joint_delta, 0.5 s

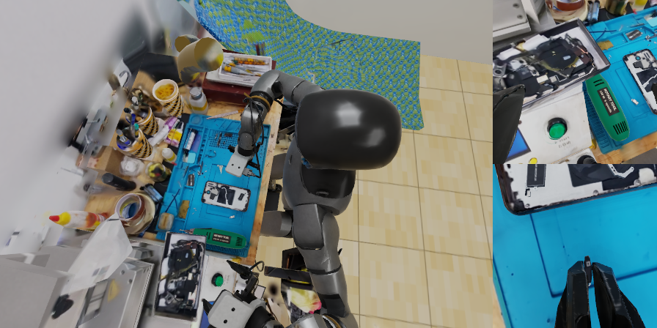R joints -48 -43 55 -35 66 73 -6, 184 -24 35, 10 39 -92, 97 -25 0, 5. L joints 40 68 101 -35 -62 85 -59, 165 278 258, 74 -31 -59, -37 -93 3, 82. Camera 127 175 776, 5 -29 -96, -98 -18 0

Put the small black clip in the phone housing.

R454725516686606529299495
